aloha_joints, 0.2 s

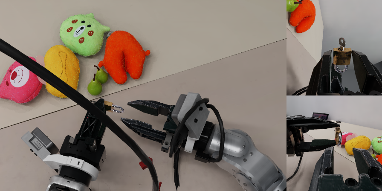R joints -12 -26 11 -13 24 13 28, 336 -37 113, 67 74 -2, 74 -67 0, 26. L joints -19 -1 2 -5 -101 34 23, 355 5 122, 78 -63 -2, 1 -1 100, 24. Camera 76 47 682, 44 -18 -88, -38 -93 0
[-0.325, -0.024, 0.028, -0.091, -1.756, 0.600, 0.396, 0.29, -0.201, -0.461, 0.184, -0.232, 0.424, 0.229, 0.481, 0.32]

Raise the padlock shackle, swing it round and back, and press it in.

[-0.328, -0.018, 0.012, -0.092, -1.732, 0.607, 0.379, 0.00, -0.168, -0.479, 0.165, -0.269, 0.459, 0.240, 0.506, 0.32]
